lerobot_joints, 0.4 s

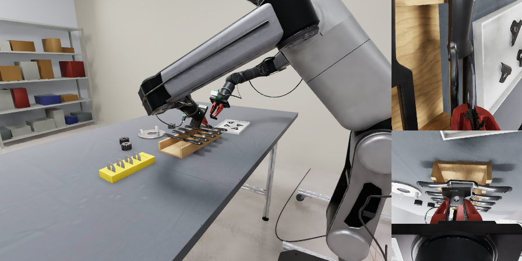R joints 17 116 -58 -1 -34 -36, 377 -208 102, 18 70 -69, -98 16 -10, 22. L joints -13 167 -86 13 34 -66, 378 -128 74, -5 -80 -60, -12 -59 80, 1. Camera -85 760 353, 48 -82 -30, -86 -51 0
{"right_j1.pos": 17.1, "right_j2.pos": 115.8, "right_j3.pos": -58.2, "right_j4.pos": -1.2, "right_j5.pos": -34.4, "right_j6.pos": -36.0, "right_grip.pos": 23, "left_j1.pos": -12.6, "left_j2.pos": 166.9, "left_j3.pos": -86.2, "left_j4.pos": 13.2, "left_j5.pos": 33.6, "left_j6.pos": -65.5, "left_grip.pos": 1}

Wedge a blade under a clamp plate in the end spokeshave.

{"right_j1.pos": 17.1, "right_j2.pos": 115.8, "right_j3.pos": -58.2, "right_j4.pos": -1.2, "right_j5.pos": -34.4, "right_j6.pos": -36.0, "right_grip.pos": 5, "left_j1.pos": -12.1, "left_j2.pos": 167.6, "left_j3.pos": -88.1, "left_j4.pos": 11.7, "left_j5.pos": 33.6, "left_j6.pos": -66.1, "left_grip.pos": 0}
